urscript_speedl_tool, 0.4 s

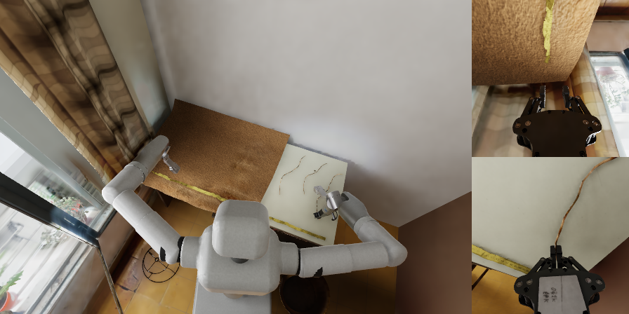R 489 1337 443, 0 100 5, 97 -1 22, 1. L -424 1237 692, -35 93 13, -36 -1 -93, 29. Camera 1366, 2 85 52, 100 -3 0

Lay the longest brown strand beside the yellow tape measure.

speedl(in_tool([0.024, -0.065, -0.186, 0.08, 0.23, -0.40]), a=5) # right
rq_move(255) # right
speedl(in_tool([0.000, 0.000, 0.000, 0.00, 0.00, 0.00]), a=5) # left
rq_move(145) # left
